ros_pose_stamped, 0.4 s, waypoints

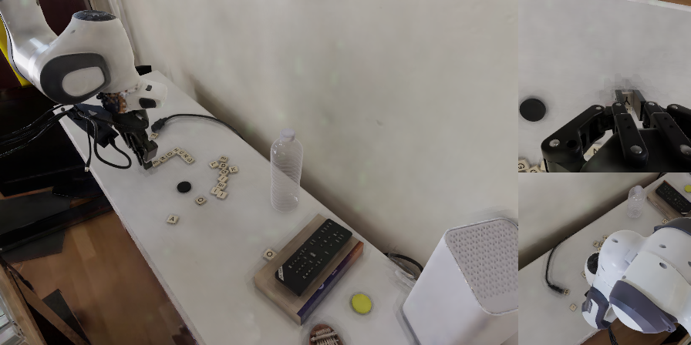R 414 36 25, 0 0 -100, -1 100 0, 18. Camera 177 -588 575, 51 50 -70, 69 -73 -3
pose: {position: {x: 0.4140, y: 0.0365, z: 0.0247}, orientation: {x: 0.005, y: -1.000, z: -0.001, w: 0.002}}
gripper: {position: 0.0175}

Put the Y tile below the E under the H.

pose: {position: {x: 0.4133, y: 0.0363, z: 0.0143}, orientation: {x: 0.004, y: -1.000, z: -0.001, w: 0.002}}
gripper: {position: 0.0003}
